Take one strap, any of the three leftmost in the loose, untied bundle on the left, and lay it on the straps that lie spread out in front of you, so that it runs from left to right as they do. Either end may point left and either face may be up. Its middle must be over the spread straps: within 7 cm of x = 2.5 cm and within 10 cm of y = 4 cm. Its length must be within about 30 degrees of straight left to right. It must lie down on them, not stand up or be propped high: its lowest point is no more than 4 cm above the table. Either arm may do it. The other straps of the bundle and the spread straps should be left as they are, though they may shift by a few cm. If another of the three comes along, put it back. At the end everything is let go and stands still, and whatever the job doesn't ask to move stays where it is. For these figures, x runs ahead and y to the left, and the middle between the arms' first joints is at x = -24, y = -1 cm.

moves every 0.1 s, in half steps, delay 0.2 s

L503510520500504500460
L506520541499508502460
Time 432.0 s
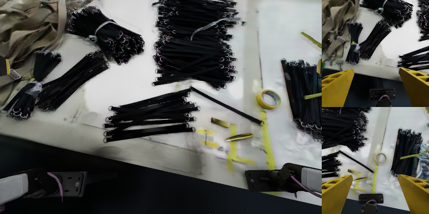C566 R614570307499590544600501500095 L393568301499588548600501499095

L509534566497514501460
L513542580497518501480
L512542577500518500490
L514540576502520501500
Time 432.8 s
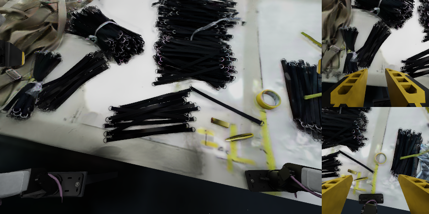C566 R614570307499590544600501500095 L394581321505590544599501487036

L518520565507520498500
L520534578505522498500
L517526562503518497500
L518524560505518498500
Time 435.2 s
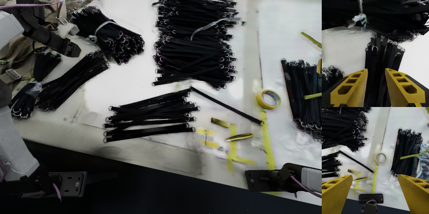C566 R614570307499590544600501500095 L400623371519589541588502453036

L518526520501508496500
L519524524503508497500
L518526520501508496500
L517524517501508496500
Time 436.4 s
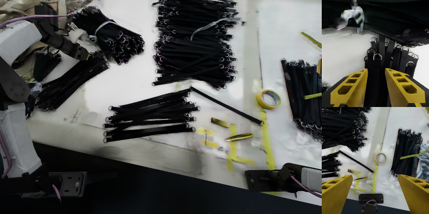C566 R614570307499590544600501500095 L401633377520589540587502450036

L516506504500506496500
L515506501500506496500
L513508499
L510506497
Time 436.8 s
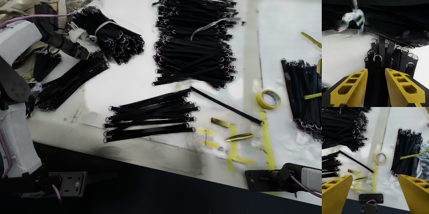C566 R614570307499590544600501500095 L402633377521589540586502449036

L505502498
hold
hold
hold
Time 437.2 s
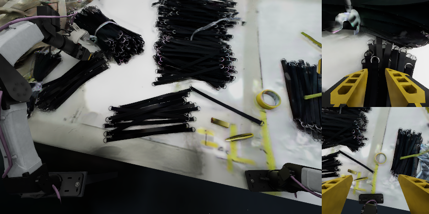C566 R614570307499590544600501500095 L403634377523589540585501448036

L501506509
L506514519
L507522522
L509528516
L507524509
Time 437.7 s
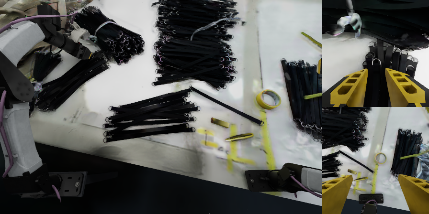C566 R614570307499590544600501500095 L404635380524588541585502447036

L503518508
L500514506
L500514504
L500516506
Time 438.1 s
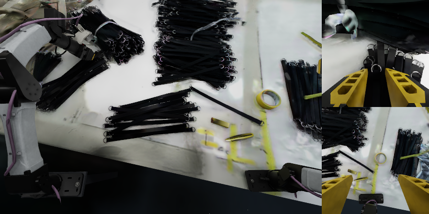C566 R614570307499590544600501500095 L405639381524589539585501447036

L500518504
L498512506
L499512504
L497512501
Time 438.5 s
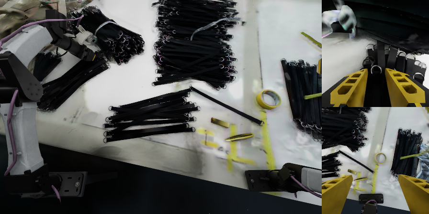C566 R614570307499590544600501500095 L405640382524589539584501446036

L497512501
L497512501
L497512501
L498512499
L499512497
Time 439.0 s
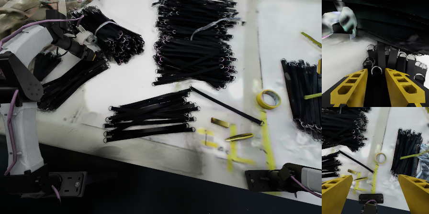C566 R614570307499590544600501500095 L405640382524588540585501447036

L499510497
L498510495
L498510493
L498508493
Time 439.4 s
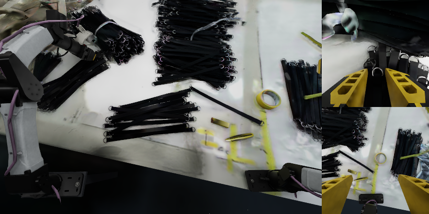C566 R614570307499590544600501500095 L405640383524588541585501448036

L498508493
L498508493
L498508493
L498506493
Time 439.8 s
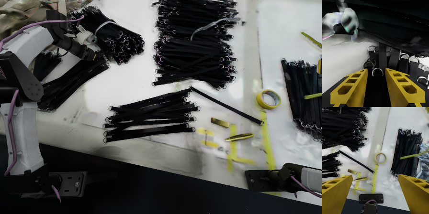C566 R614570307499590544600501500095 L405640383524588541585501448036

L500506494
L500506494
L500506494
L500504496
L501504496
L501504496
L501504496
L499504497
L501504496
L501504496
L501504496
L500504496
L500504496
L500504496
L498504493
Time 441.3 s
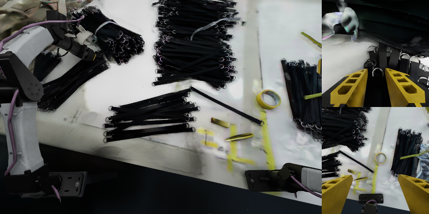C566 R614570307499590544600501500095 L405640383524588541585501448036

L498504489
L498504489
L498504489
L498504489
L498504489
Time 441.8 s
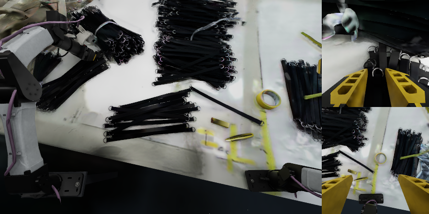C566 R614570307499590544600501500095 L405640383524587542585502448036

L498504489
L500504489
L498504489
L498504489
L500504489
L498504489
L498504489
L500504489
L498504489
L498504489494498500464
L500504489494500500464
L498500493497500501479
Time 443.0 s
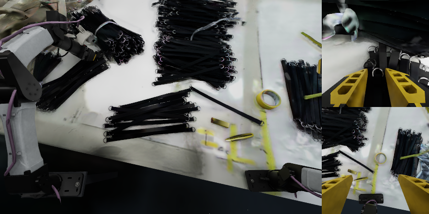C566 R614570307499590544600501500095 L405641383524588541585502448021

L498498495498500499479
L498498493498500499479
L498498493
L498498495
L498498495
L498498495
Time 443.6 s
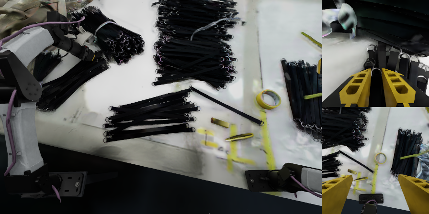C566 R614570307499590544600501500095 L405641382523588541585502448022

L498498495
L498500495
hold
hold
hold
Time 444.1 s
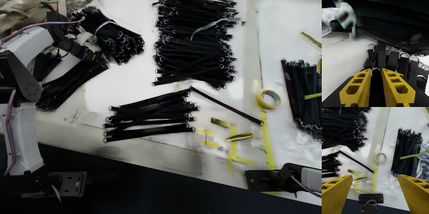C566 R614570307499590544600501500095 L405641382524588541585501448022

hold
L500486500503500499490
L500472500506500496490
L500452500511500493490
L500430504519500490490
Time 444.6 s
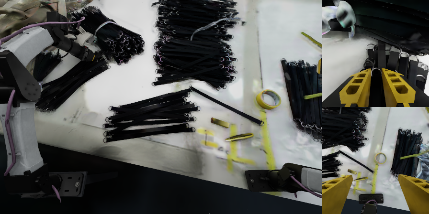C566 R614570307499590544600501500095 L406641381524589540585501448022

L501416515524500488490
L499402530530500488490
L498400546536500490490
L499402553537500493490
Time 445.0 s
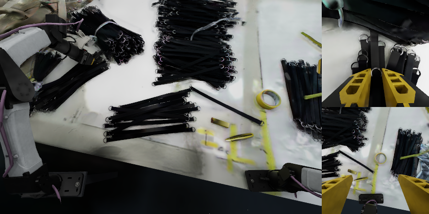C566 R614570307499590544600501500095 L406641374526590534585495448022

L502402556539500493490
L503404559538500495490
L501404560538500495490
L502404563538500495490
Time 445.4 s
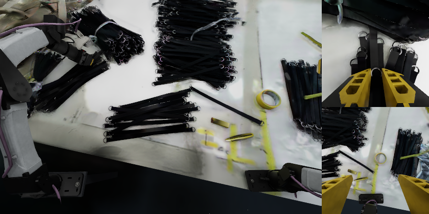C566 R614570307499590544600501500095 L406641373527590534585494448022

L500408562538500495490
L498424555533500498490
L496450544526500499490
L496480528515500499490
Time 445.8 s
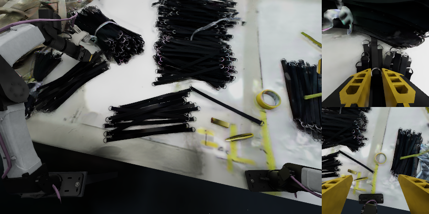C566 R614570307499590544600501500095 L406631377529586543585497448022

L497502514
L500510506
L499512502
L501514498
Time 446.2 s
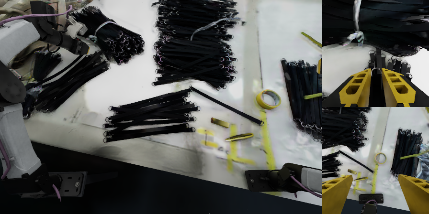C566 R614570307499590544600501500095 L406627381529582549585501448022

L501514498
L501514498
L501514496
L501514496
L501514496
L501514496
L518500486500506500490
L537488476503512497490
L557474462507518494490
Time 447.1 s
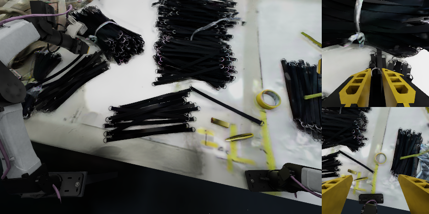C566 R614570307499590544600501500095 L406627382529582550585501448022

L571438459514524492490
L584406465522528493490
L589398469526530493490
L588412465522530493490
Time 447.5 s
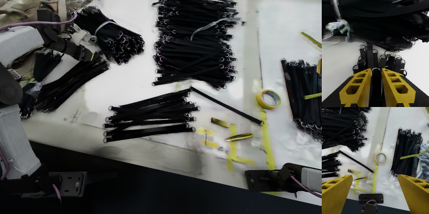C566 R614570307499590544600501500095 L413629374535582545581497442022

L586430458515530495490
L564448466512524496490
L565454463509524499490
L569456458506524500490
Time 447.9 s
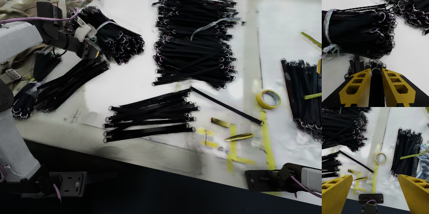C566 R614570307499590544600501500095 L425621370544578545573498432022

L582452452506526500490
L568456455504522500490
L570462451502520501490
L568468449500520504490
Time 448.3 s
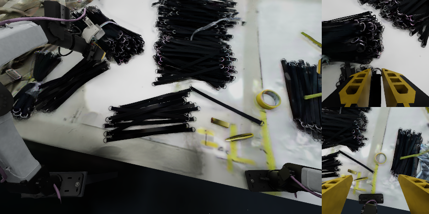C566 R614570307499590544600501500095 L436618365548577542566499425022

L578472442498520506490
L561474451500516506490
L560476450499514508490
L556480448498512512490
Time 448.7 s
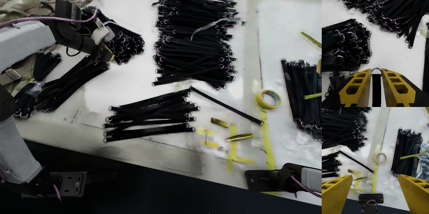C566 R614570307499590544600501500095 L448616360551578536559499419022

L564484445497510514490
L549482454498508512490
L554480452498506510490
L552480453498504510490
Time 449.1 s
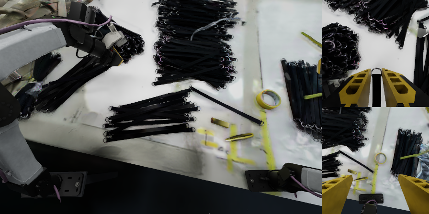C566 R614570307499590544600501500095 L458617353550581530552499415022

L561478451498504510490
L548478458499502508490
L552478458501502509490
L552478460501500509490
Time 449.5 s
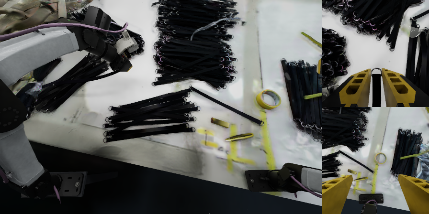C566 R614570307499590544600501500095 L468619347548584525549498413022

L562480455501500509490
L549478465502500505490
L554480465502500505490
L553484467502500505490
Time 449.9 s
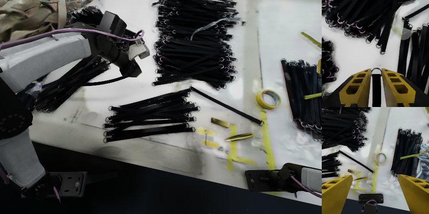C566 R614570307499590544600501500095 L478620340545586522546499411022

L564488462502500505490
L550492470
L553502467500500506490
L555510467500498506490
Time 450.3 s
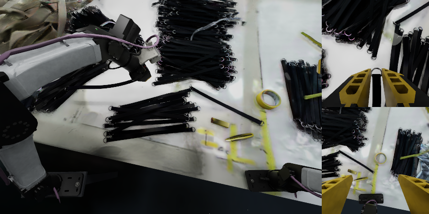C566 R614570307499590544600501500095 L487618335545587522544500410022

L567516463499498508490
L550516470499498508490
L555518467500498506490
L553518469500496506490
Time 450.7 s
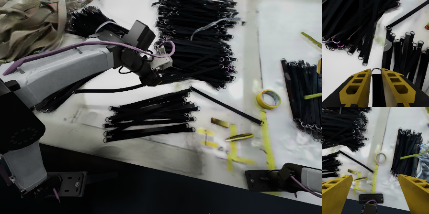C566 R614570307499590544600501500095 L498619329544587521543500410022

L565520465500496506490
L550516474500496506490
L553520467500496506490
L551524466500496506490
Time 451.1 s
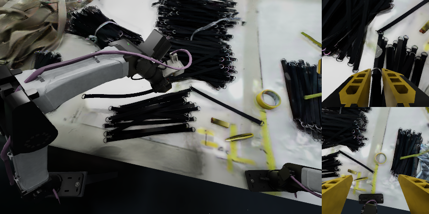C566 R614570307499590544600501500095 L508622324543588521542500409022

L561530463500496506490
L547526471500496506490
L548532469500496506490
L542536473500496506490
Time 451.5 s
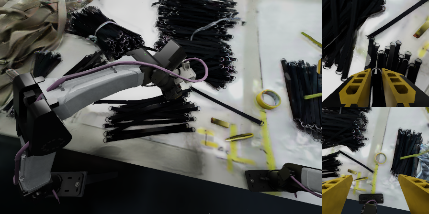C566 R614570307499590544600501500095 L517625318543588520542500409022

L543538476502496507490
L530532482502496507490
L523532483502496505490
L516528491502496505490
